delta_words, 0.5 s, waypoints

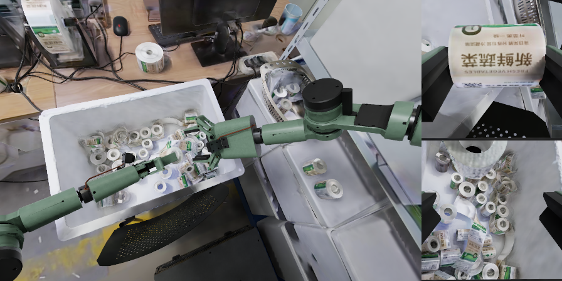R 27 492 172, -74 67 7, -35 -47 81, 74. L -35 506 134, 78 35 52, 47 -88 -11, 57. Camera 880, 16 92 36, 98 -17 0

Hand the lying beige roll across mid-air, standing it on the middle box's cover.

R left 2 up 24 near 18 tipnear 9 ccw 5 tipleft 1 open 2 L left 3 away 2 tipaway 0 close 11
